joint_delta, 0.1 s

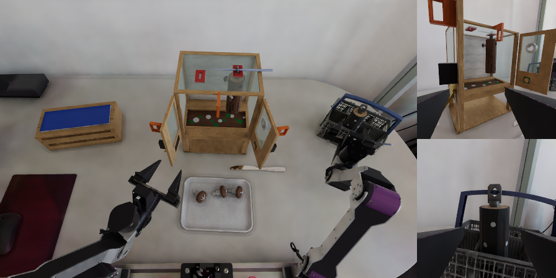R joints -26 123 53 70 4 -5, 476 -552 161, 85 -53 -1, -52 -85 10, 76. L joints -36 71 9 63 -8 -2, 285 112 221, 89 -46 4, -46 -89 1, 76. Camera 5 1 848, 52 -1 -85, -1 -100 1

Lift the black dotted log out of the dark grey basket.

R496510522485498500501 L500515494503500499501
